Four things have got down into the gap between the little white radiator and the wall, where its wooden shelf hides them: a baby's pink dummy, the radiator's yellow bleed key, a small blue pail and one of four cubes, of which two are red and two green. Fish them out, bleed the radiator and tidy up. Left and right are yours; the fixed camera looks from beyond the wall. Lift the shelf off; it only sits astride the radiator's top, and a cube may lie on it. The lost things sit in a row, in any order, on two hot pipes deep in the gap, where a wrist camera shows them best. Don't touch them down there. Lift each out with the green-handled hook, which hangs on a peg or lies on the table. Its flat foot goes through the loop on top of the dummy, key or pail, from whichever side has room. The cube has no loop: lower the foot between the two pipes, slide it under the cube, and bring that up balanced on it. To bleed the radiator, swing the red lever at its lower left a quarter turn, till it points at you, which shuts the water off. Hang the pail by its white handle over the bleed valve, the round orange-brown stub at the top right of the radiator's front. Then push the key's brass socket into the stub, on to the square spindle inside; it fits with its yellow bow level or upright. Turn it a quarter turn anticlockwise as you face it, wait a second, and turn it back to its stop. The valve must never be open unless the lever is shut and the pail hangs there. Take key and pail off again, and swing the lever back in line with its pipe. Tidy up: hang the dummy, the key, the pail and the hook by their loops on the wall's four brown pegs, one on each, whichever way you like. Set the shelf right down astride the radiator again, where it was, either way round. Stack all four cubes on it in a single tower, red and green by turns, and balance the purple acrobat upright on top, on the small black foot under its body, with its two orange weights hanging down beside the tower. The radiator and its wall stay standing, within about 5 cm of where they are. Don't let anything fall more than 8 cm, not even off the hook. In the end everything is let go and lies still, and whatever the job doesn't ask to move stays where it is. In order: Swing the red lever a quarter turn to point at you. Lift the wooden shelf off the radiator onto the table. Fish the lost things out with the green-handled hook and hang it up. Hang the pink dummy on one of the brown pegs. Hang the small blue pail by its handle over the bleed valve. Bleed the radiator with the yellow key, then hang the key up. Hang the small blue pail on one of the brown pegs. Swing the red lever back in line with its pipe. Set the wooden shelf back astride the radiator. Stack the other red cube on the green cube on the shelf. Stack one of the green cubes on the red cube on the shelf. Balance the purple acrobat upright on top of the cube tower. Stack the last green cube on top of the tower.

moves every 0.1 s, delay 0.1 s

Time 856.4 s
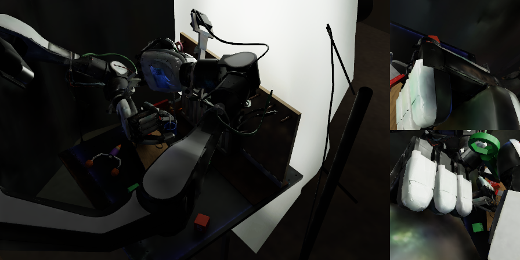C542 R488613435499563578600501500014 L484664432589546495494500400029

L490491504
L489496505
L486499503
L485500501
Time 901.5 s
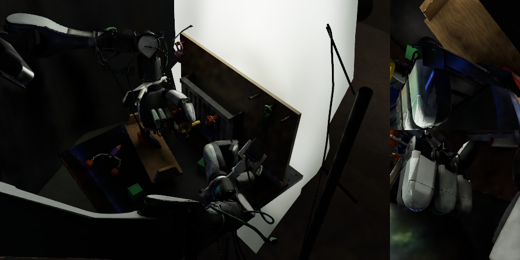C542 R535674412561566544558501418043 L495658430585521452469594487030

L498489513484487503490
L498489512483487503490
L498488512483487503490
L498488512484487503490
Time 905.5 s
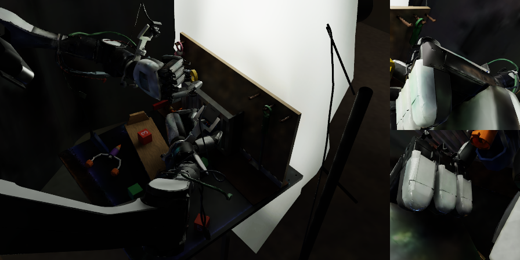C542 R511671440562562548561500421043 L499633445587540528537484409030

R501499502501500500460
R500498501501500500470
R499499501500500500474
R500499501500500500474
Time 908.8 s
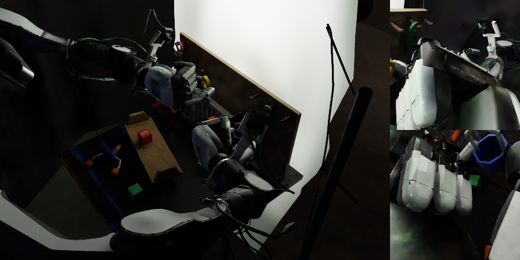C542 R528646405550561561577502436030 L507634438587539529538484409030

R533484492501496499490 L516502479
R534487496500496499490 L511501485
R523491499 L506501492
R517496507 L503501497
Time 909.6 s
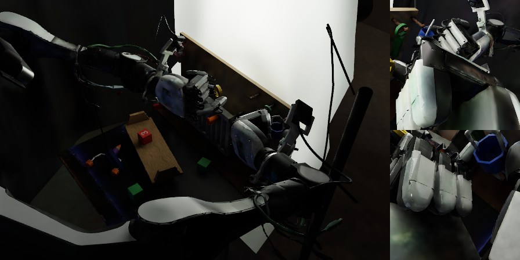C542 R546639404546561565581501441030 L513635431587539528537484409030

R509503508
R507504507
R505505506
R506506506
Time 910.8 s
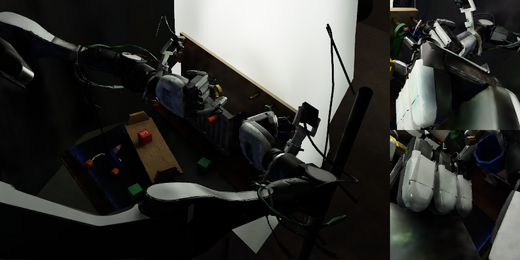C542 R551644408546561565581501441030 L513635431587539528537484409030

hold
R500500500500501500515
R500500500500500500515
R500500500500500500511
R500500500500500500507
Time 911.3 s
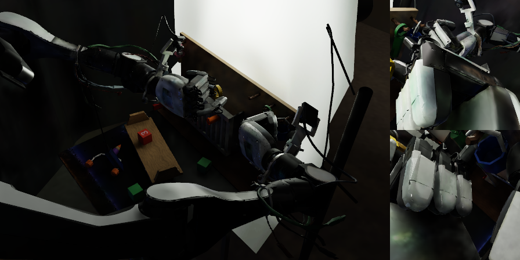C542 R551644408546561565581501441032 L513635431587539528537484409030

R495500490500501500506
R490500480500501500505
R485501475498501500505
R484501474496503500505
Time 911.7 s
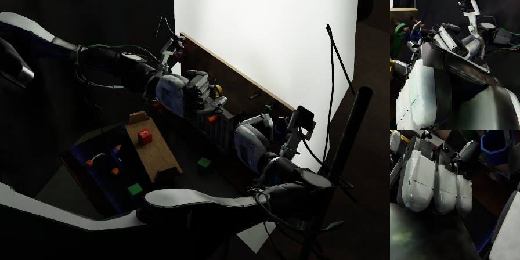C542 R547645405546560565581501441034 L513635431587539528537484409030

R477504485492505502500
R469508495488507503500
R475504500491505501500
R473504502493505498500
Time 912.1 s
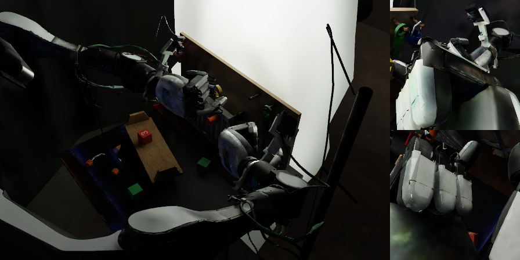C542 R538648401548569554577497436034 L513635431587539528537484409030

R470509501490508497500
R469509501491507497500
R467507504493506496496
R466511504493508495500
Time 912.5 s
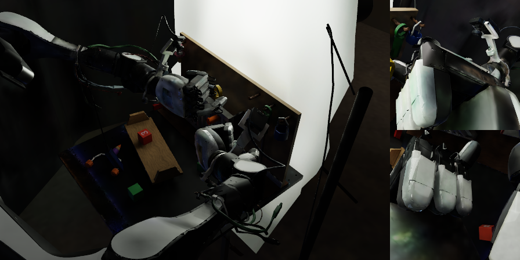C542 R527652402554574539570486430034 L513635431587539528537484409030

R464511504493508494500
R462512505496507495500
R462511507498505494500
R461515505498506496500
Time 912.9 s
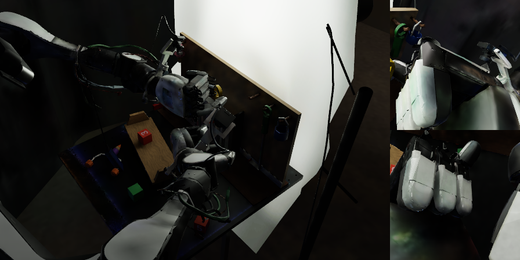C542 R514657403564573525558476423034 L513635431587539528537484409030

R471510505499503496500
R469510506501503498500 L509500491501501500490
R467512506503505499500 L519501482501502500490
R462515505504507500500 L525501475501503500490
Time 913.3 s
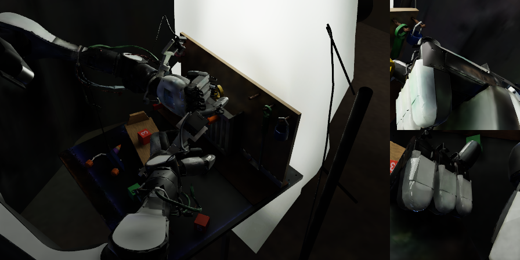C542 R505661405568570520552473419034 L515635430587539529537484409030

R456515507508504502500 L525501476500504500490
R456513510512502502500 L523500482500504500490
R461511509511502503500 L520499487
R464512507511502505500 L518498496
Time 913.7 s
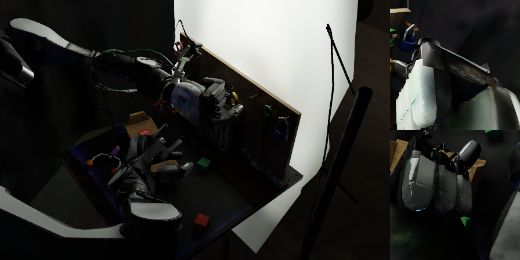C542 R492667406568570521545484412034 L523636425588540526535485407030

R468511505511503507500 L517499502
R476508504508502505500 L513499504
R483505503505501503500 L512500505
R489504503503500503500 L512501505
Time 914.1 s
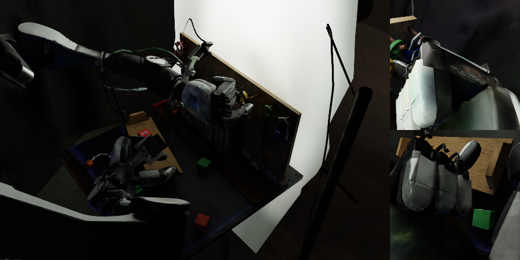C542 R482670408564572527542497409034 L528636426588540526534485407030

R493503502 L509501503
R497500501 L507503502
L506504500
L506505500
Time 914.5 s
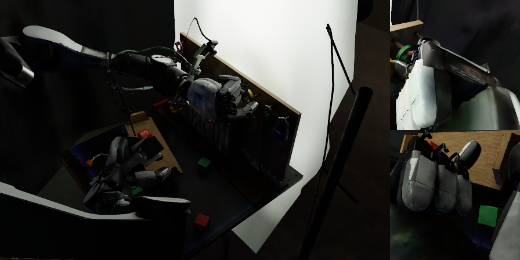C542 R480671408563573529542500409034 L532637428588539526534485407030

L504505501
L503506500
L503507500
L502507500
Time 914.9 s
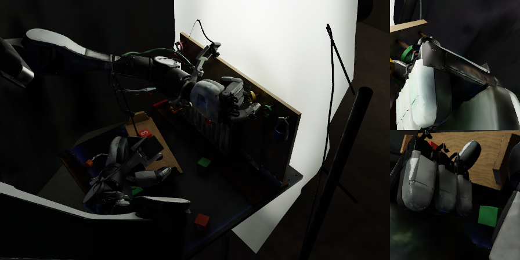C542 R480671408563572529542500409034 L533638429588539526534485407030

L501504499
L501501498
hold
hold
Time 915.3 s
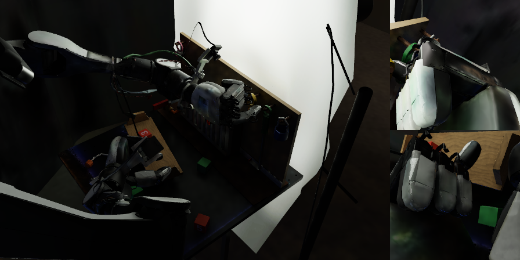C542 R480671408563572529542500409034 L534640429588539526534485407030

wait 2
L500500500500500500514
L500501500500500500514
L500500500500500500511
L500500500500500500507
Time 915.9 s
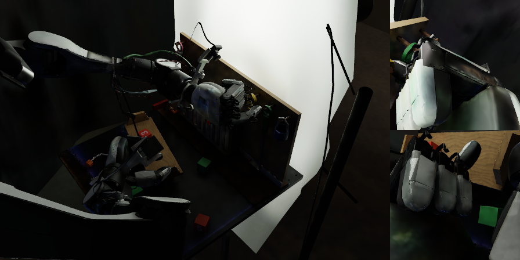C542 R480671408563572529542500409034 L534640429588539526533485407032

L500500500500500500505
L500500500500500500505
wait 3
L489500499
L478500498500499501500
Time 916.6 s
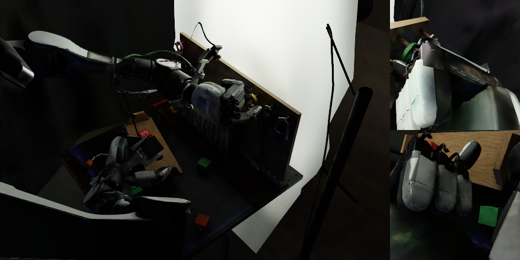C542 R480671408563572529542500409034 L533640428588539526534485407035

L470502498499499502505
L467503506499497502505
L467508520496493506513
L467512529494490509512
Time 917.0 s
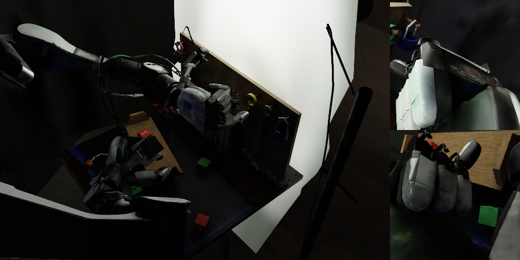C542 R480671408563572529542500409034 L524640425588542525534483407037

L471511531495490508510
L471511531495490508515
L470511531495490509514
L472510529495490508511
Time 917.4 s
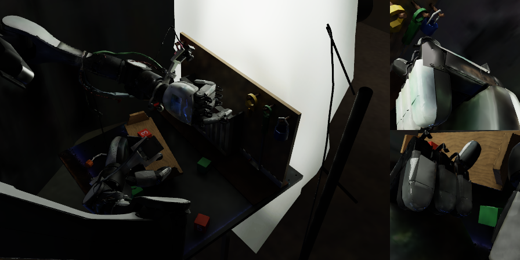C542 R480671408563572529542500409034 L514645433579554530546481413047

L472510530495490508515
L470512530494490509513
L472510529495490508510
L471510529495490508515
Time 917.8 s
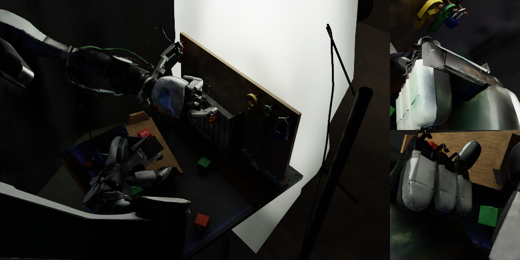C542 R480671408563572529542500409034 L504650442568565534558480421057

L470511529495490509514
L472510528496491508511
L472509529496490508515
L470511529495490508513
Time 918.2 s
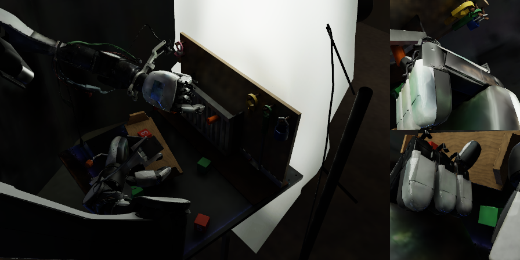C542 R480671408563572529542500409034 L495654450556575535569481430068

L472510527496491508511
L472510528495490508514
L471510529495490508512
L472510527496491508509
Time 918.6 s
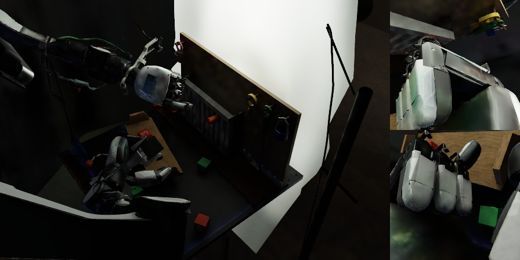C542 R480671408563572529542500409034 L485659459543584534579484440078

L472509529497490508508
L472509529496490508507
L473509528496491508506
L472510529496491508505
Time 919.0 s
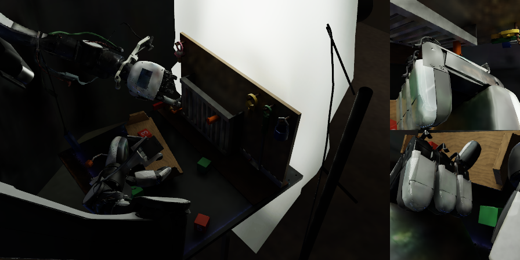C542 R480671408563572529542500409034 L475663467529591530586489451083

L471510531496490508500
L472509529496490508500
L477514523497492507500
L481519519497494506500
